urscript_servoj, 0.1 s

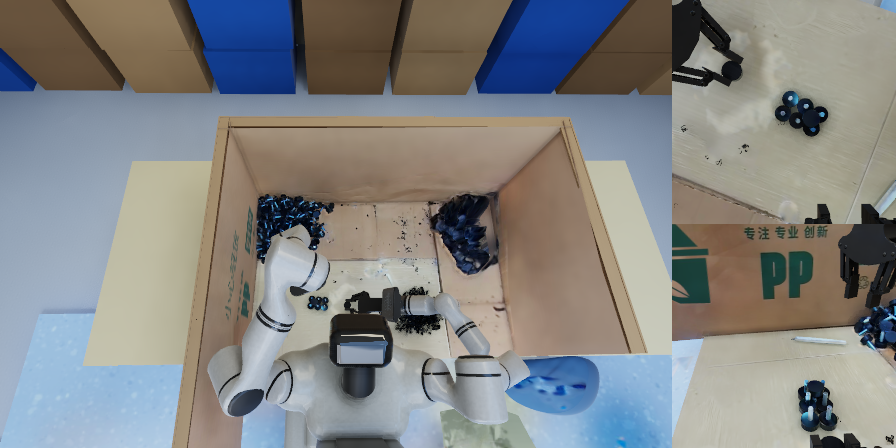R joints 0 103 -121 -87 -89 -54 90, 211 -12 78, 9 83 -55, 99 -10 0, 23. L joints -131 -91 65 -96 130 33 4, 300 155 150, 0 1 -100, -37 93 1, 32. Camera 40 57 1237, 37 -2 -93, -1 -100 2
servoj([-0.0027, 1.7971, -2.1051, -1.5235, -1.5468, -0.9510, 1.5656]) # right
rq_move(162) # right
servoj([-2.2882, -1.5940, 1.1272, -1.6817, 2.2661, 0.5845, 0.0765]) # left
rq_move(125) # left

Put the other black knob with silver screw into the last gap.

servoj([0.0002, 1.7985, -2.1046, -1.5248, -1.5443, -0.9533, 1.5671]) # right
rq_move(255) # right
